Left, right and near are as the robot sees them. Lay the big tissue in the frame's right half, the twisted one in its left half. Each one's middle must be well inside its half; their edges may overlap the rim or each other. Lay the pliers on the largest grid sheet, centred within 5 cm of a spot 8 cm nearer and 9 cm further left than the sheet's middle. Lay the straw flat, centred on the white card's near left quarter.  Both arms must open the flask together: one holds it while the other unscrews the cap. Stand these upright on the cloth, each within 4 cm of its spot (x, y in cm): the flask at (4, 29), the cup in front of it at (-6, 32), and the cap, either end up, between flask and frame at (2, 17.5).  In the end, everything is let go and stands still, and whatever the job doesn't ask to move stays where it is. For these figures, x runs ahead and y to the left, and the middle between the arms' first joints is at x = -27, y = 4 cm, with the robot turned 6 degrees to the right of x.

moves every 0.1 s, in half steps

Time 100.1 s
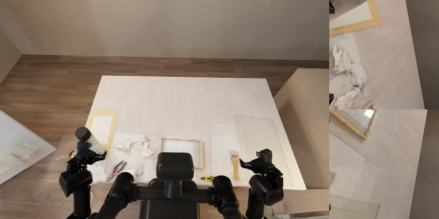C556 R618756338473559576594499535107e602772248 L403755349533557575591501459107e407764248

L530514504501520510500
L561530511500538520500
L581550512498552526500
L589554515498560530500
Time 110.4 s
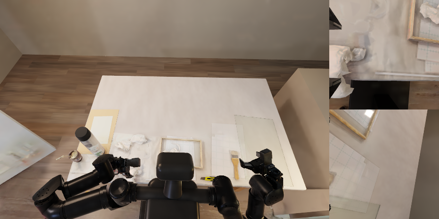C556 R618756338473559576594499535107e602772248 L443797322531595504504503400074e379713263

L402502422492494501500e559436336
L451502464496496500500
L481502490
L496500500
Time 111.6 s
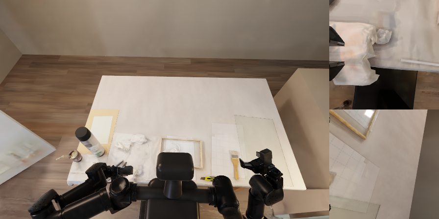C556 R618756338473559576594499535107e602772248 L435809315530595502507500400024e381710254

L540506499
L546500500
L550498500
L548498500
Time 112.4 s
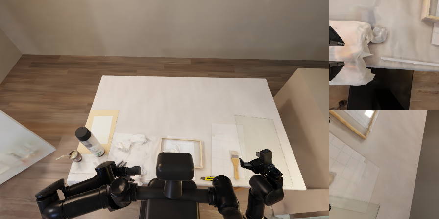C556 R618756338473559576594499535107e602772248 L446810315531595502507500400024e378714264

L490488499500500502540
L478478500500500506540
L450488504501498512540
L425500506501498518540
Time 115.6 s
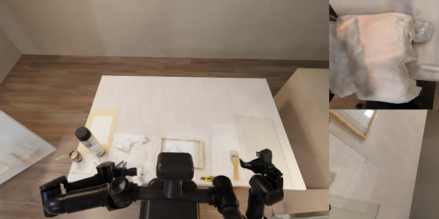C556 R618756338473559576594499535107e602772248 L432822317517599503507501400087e377716271

L500502494498500500487
L500502494498500500487
L500502494498500500494
L500502494498500500494
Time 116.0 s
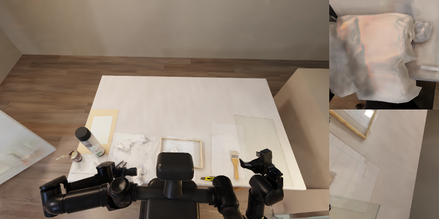C556 R618756338473559576594499535107e602772248 L432822317517599503507501400086e377716271

L500502494498500498494
L500502494498500498504
L498502494
L498502494
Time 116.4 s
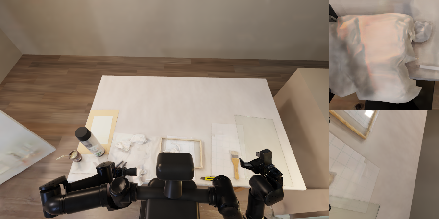C556 R618756338473559576594499535107e602772248 L432822317518598503507501400086e377716270

L498502494
L498502494
L498502494
L498502494
L498470494
L498438496
L529424518
L556426532
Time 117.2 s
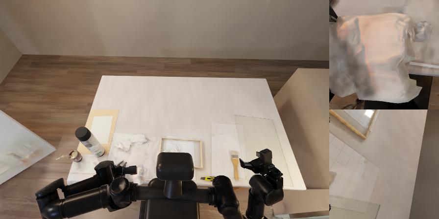C556 R618756338473559576594499535107e602772248 L435811316517599500509498400086e378714269

L593454547504504496500
L608484559504504494500
L611494565506508496500
L613494573506504498500e567478740
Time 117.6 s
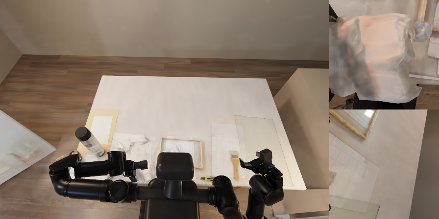C556 R618756338473559576594499535107e602772248 L451809322521598499508498400086e378718294

L630494579506504498500e596484732
L646492580506504496500e616496710
L651494574504504494500e623508670
L631498563502504494500
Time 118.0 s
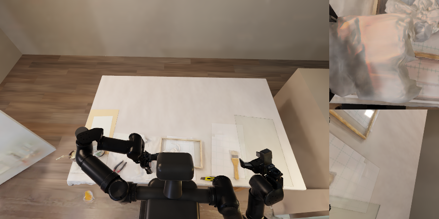C556 R618756338473559576594499535107e602772248 L478808336522597501506500400086e400717334

L614502553500502496500
L614502553502502494500
L616502553502502494500
L614502551
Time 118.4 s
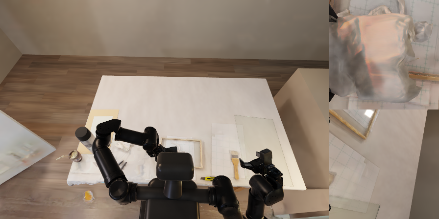C556 R618756338473559576594499535107e602772248 L498809345524597501505500400086e418719347

L614500551500500494500
L614500549500500494500
L612502549500500494500
L614504549500500494500
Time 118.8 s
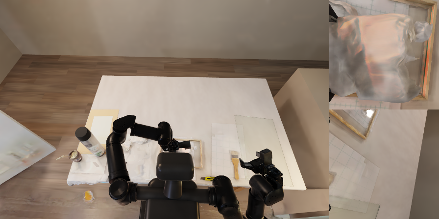C556 R618756338473559576594499535107e602772248 L521809355527596501504499400086e438721354

L587524539
L564544527502500496500
L531554512
L514554503
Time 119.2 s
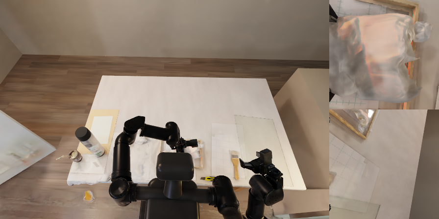C556 R618756338473559576594499535107e602772248 L534818361529596502504501400086e451725355

L504532500
L502510498e500516496
L502506498e498514498
L500506498
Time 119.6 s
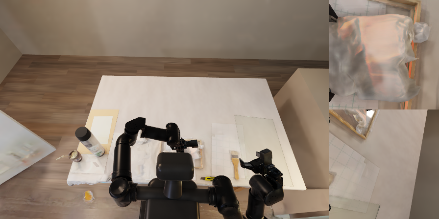C556 R618756338473559576594499535107e602772248 L535820361529596502504500400086e452728354

L498506498
L498506498
L498506498
L498506498
L498506498
L498506498
L498506498
L498506498
L498506498
L498506498500500500521
L498506498500500500521
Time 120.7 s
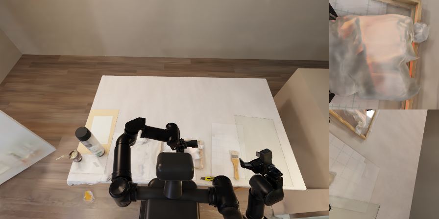C556 R618756338473559576594499535107e602772248 L535820361529596501504500400096e452728354

L500504498500500500516
L502498504
L502498504
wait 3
L500466502
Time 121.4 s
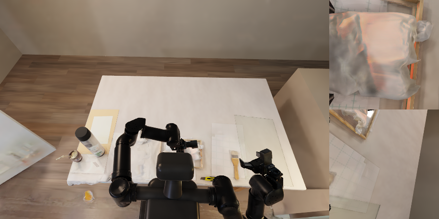C556 R618756338473559576594499535107e602772248 L534820360529596501504500400107e451728354

L500434502
L478412496502496498500
L453406488502490498500
L414442477502484496500
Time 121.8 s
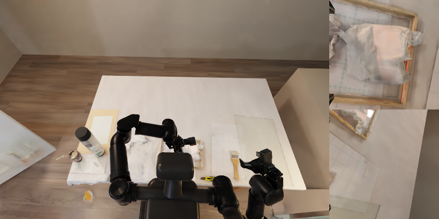C556 R618756338473559576594499535107e602772248 L527804359530595504510501400107e441722354

L388478467504480494500
L371502454500478494500
L374502450500478494500
L372502450500476494500
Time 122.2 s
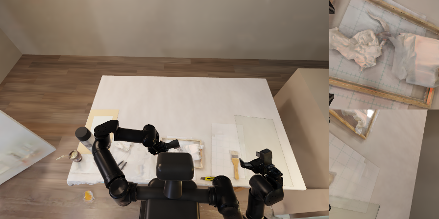C556 R618756338473559576594499535107e602772248 L502802351533594512526503404107e413723343

L372502448500476494500
L372502450500476496500
L374502450500476496500
L373500452500476494500
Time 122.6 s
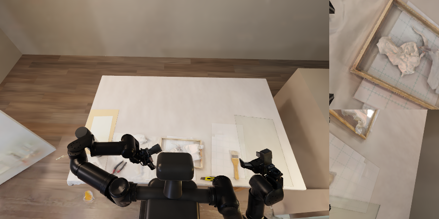C556 R618756338473559576594499535107e602772248 L476802343534592519542503409107e388721317

L374500448500476494500
L374500450500474494500
L374500448500474494500
L372502448500472496500
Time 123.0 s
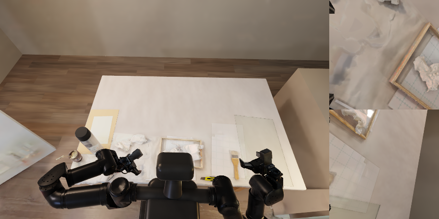C556 R618756338473559576594499535107e602772248 L453802336535590527555503416107e377714280

L372502446498472496500
L372502446498472496500
L368504447498472496500
L370506448498472496500
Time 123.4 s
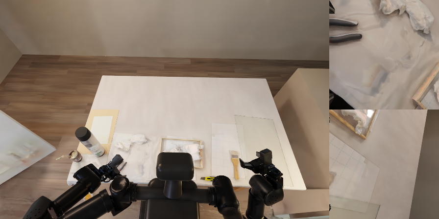C556 R618756338473559576594499535107e602772248 L425801326533588535570501429107e387701244

L368506449500472496500e561476415
L391504457500478496500e547494436
L412502471502480498500
L453502486500490500500
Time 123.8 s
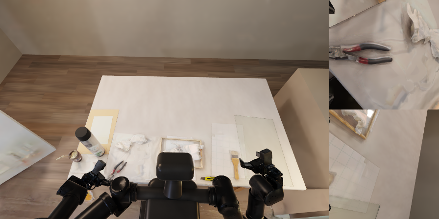C556 R618756338473559576594499535107e602772248 L405801318530587540580500440107e396698232

L484502495
hold
hold
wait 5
L509522509500498500460
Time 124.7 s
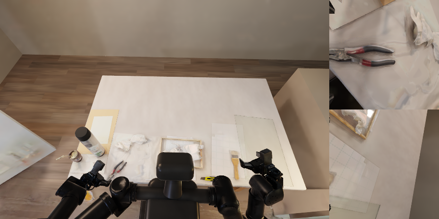C556 R618756338473559576594499535107e602772248 L404802318529587540580500440103e395699233

L519544520500498500460
L523554518500500498462
L519556516500498498481
L509550507500498498493
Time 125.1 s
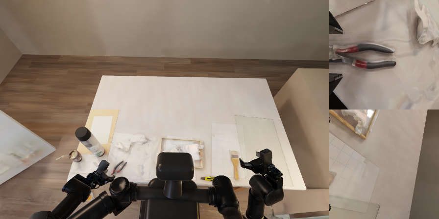C556 R618756338473559576594499535107e602772248 L407812322529587540581500441061e390705238

L504542500
L498524498
L500508500
hold
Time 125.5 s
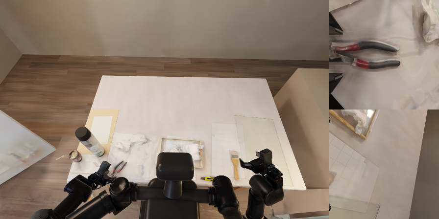C556 R618756338473559576594499535107e602772248 L408817322530587540581499442060e388707240

hold
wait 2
L500500500500500502460
L500500500500500500460
L500500500500502500462
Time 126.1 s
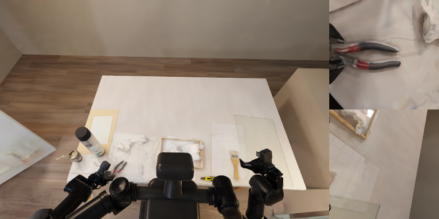C556 R618756338473559576594499535107e602772248 L408817322529587540581500441032e388707240

L500500500500500500479
L500500500500500500479
L500500500500500500479
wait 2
R471506506498488498479 L500470500
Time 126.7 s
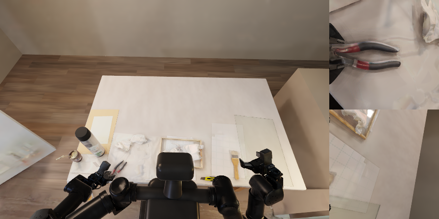C556 R617756339472559575593499536105e603772248 L408816322530587540581499441032e389707240

R445512512498476496479 L500440500
R410520519496460494484 L525420512502506500490
R388526523495452492500e523482492 L553416520502510502490
R380528525495448492500e538474499 L590440533502518500490
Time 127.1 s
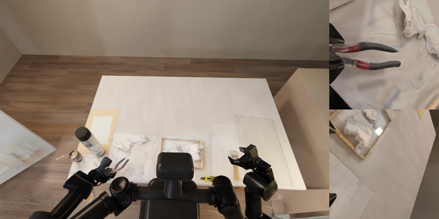C556 R599760343455562564579495561086e605770248 L415802324531587538578499438032e391703238

R382528521493448489500 L611468541502524500490
R380528523493448489500 L625478546502526498490e452548570
R376526524495446490500 L627476546502528498490e449558592
R376526524495446490500 L625476548504528498490
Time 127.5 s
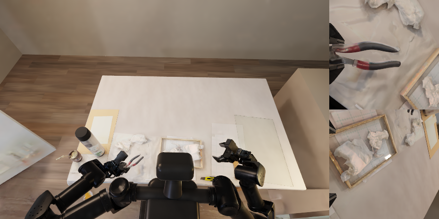C556 R574766348440568541552494585086e616765257 L439798332537587531567498426032e382710254

R380524525495446492500 L624476550504528500490
R382524525497446492500 L623476548504526500490
R383522529497446490500 L622476550504528498490
R381520529497446488500 L621478548504528500490
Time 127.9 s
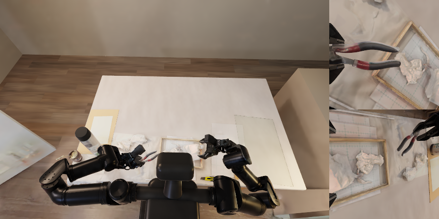C556 R549772352433573513515497599086e623759281 L464794340543587525553498415032e378716289

R385518531499446488500 L621480548504526500490
R385516531499446490500 L621480546502526498490
R383516533499448492500 L621480546502526498490
R401510528500458494500 L599482540502520500490
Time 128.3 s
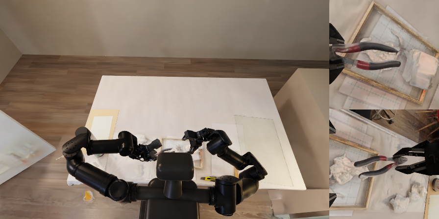C556 R529777356437577489482499598086e618756307 L485792347546587518538499408032e388715320

R420508522500466494500 L580484532502516500490
R459502515500482496500 L543490519502508498490
R485498507 L513494509
L502498504e502490502
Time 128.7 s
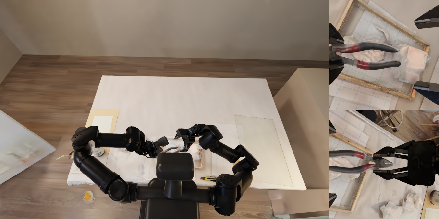C556 R519778359442579480468500595086e610756318 L495790351547587515532499405032e396714331

L502498504e502490502
hold
hold
hold
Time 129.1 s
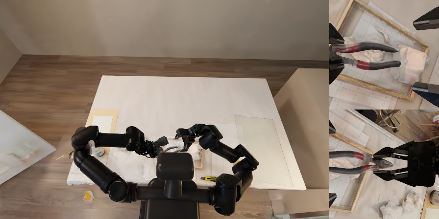C556 R519778359442579480468500595086e610756318 L495790351548587516532499405032e396713331

hold
hold
hold
hold
R484520495
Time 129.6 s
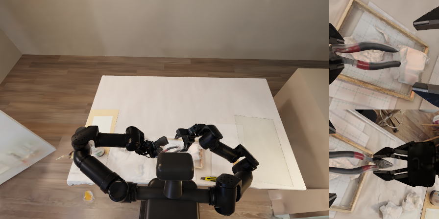C556 R519778359442579480468500595086e610756318 L495790352548587516532499405032e396713331

R471540490
R461554481
R459556481
R465548483
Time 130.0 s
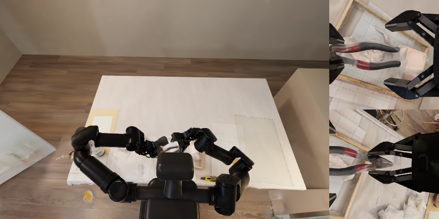C556 R512788357442579481468499595086e606760318 L495790352548586516532499405032e396713331

R471540486
R485522491
R494508494
hold
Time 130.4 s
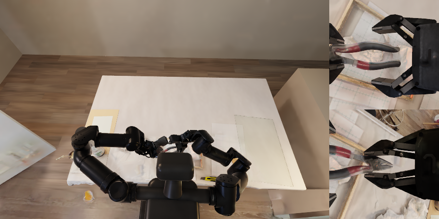C556 R509791356442579480468500595086e604762317 L495790352548586516532499405032e396713331

hold
R500500500500500500460
R500500500500500500460
R500500500500500500460
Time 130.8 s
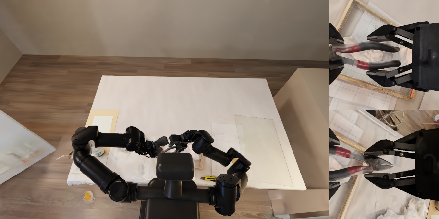C556 R509791356442579480468500595056e604762317 L495790352548586516532499405032e396713331

R500500500500500500469
R500500500500500500471
R500500500500500500471
R500500500500500500471
hold
